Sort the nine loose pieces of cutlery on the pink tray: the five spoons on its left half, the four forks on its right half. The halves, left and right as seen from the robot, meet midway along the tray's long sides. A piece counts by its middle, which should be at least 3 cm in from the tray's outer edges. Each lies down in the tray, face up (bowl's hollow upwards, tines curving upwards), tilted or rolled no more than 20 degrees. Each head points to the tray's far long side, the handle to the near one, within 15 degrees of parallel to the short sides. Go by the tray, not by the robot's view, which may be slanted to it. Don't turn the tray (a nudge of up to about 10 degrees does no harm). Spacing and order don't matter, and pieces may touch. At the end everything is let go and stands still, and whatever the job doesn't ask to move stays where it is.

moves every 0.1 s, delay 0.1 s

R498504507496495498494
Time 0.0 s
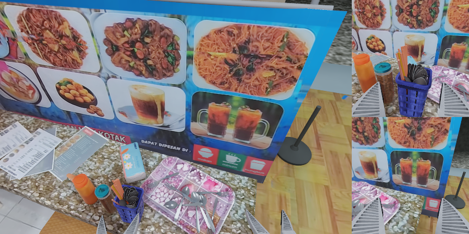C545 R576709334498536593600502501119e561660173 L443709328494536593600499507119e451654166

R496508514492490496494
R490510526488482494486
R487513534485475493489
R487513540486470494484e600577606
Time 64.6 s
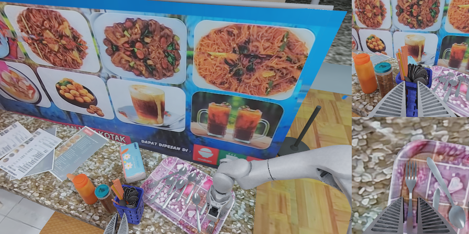C545 R537754347500600500409500542027e606627317 L443709328494537593600499507021e396637195

R501505501
R501503501500501500473
R501502501500501500473
R501501501500501500493
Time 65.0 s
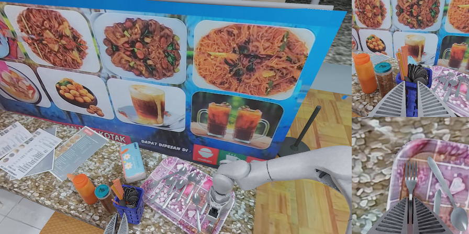C545 R537755347500600500409500542007e606627317 L443709328494537593600499507021e396637195

R501501501500501500495
R501501500500500500495
R501501500500500500495
R500496500
R500491500
R500477500
R500466501
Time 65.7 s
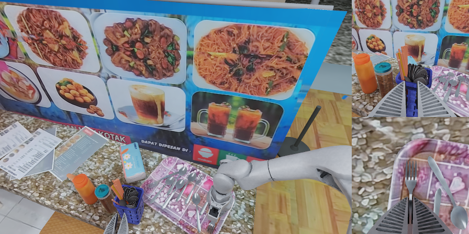C545 R537753346500600500410500543006e606626317 L443709328494537593600499507021e396637195

R499475503
R499490503
R498497500
R498498499
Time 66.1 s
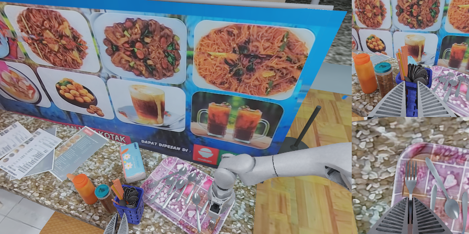C545 R537745347500600500410500543006e608622316 L443709328494537593600499507021e396637195

R499498500
R499498500
R499498500
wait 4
R501500502500484500495
R503500504500467500495
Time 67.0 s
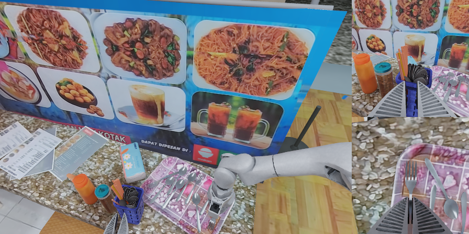C545 R537745347500600500408500539006e608622316 L443709328494537593600499507021e396637195

R505500504500461499495
R504499503499461499495
R504500503499460500495e492504505
R505500503500460500495e492508505
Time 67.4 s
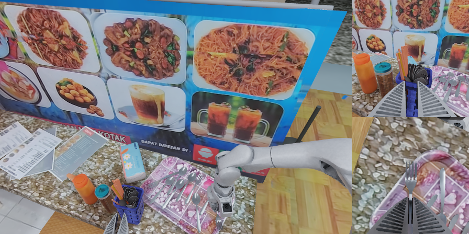C545 R538744350500600501403500477006e604621318 L443709328494537593600499507021e396637195

R506503499499461499495
R505503499498461499495
R505502499498461499495
R506502497498462499495
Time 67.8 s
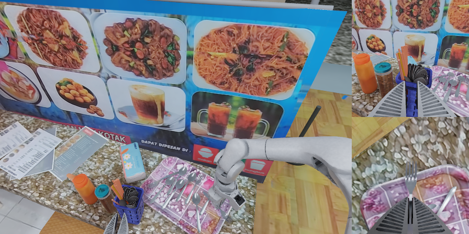C545 R539744353499600502426501432006e601622320 L443709328494537593600499507021e396637195

R506504496498462499495
R505505495498461499495
R504504497498459499495
R504503498498456499495e502477498
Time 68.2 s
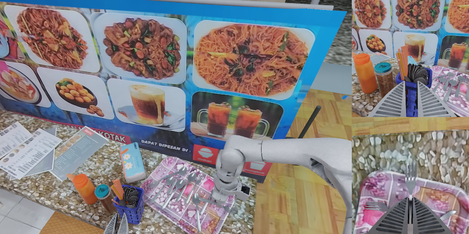C545 R542745354501600501475501403006e600622320 L443709328494537593600499507021e396637195

R501500501499453500495e502472497
R499498502499453500495
R498497502499456501495
R498498503500459501495
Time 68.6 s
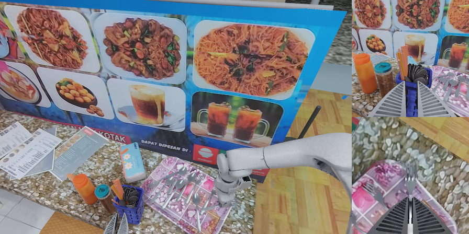C545 R544746355501600501538500407006e601615319 L443709328494537593600499507021e396637195

R499500502499460501495
R499501502499460501495
R500506501499471500495
R501512499499483500495
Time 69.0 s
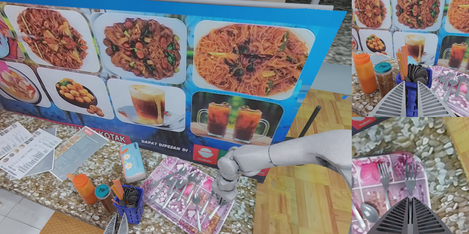C545 R543746357500600501579501438006e601611319 L443709328494537593600499507021e396637195

R502517498499492500495e488497506
R502519496499497500495e486498507
R499512499
R500509498
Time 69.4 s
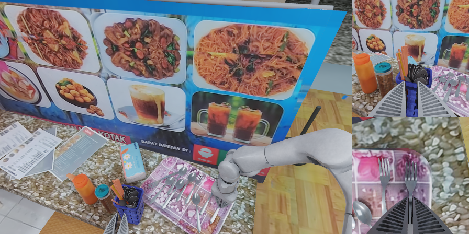C545 R544752358500600501583501444006e598610320 L443709328494537593600499507021e396637195

R502508496
R502506497e492497503
R502504498499500499514e491495503
R500500500500499499513
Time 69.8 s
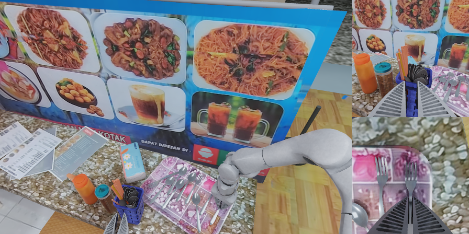C545 R544754357500600501583500444006e596611321 L443709328494537593600499507021e396637195

R501500499500499500511
R501501499
R501501499
hold
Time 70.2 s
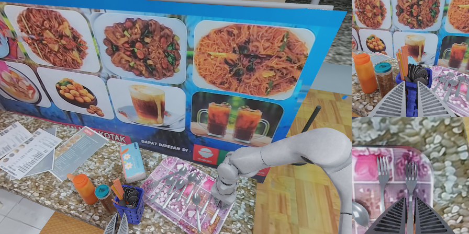C545 R544754357500600501583500444017e595609321 L443709328494537593600499507021e396637195

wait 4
R501493500
R501486500
R489474506501502501500
R478466511503504502500
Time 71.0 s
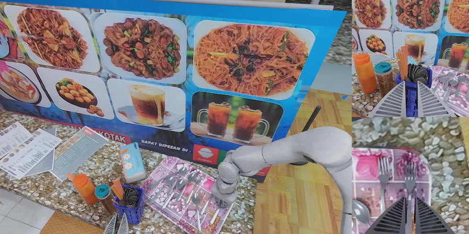C545 R543750357500600500583500444017e595607321 L443709328494537593600499507021e396637195

R471475518505506502500
R470489519505507502500
R469496519504506502500
R469498517503506502505
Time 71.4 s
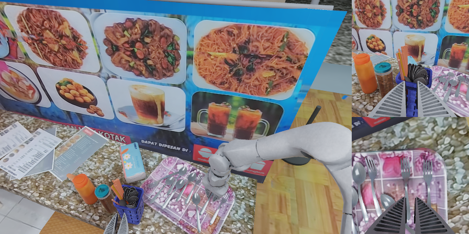C545 R532742363497600506579506438017e591605321 L443709328494537593600499507021e396637195

R468499516504507502505
R468499516504507502500
R468499516504506503500
R468500517503506503500
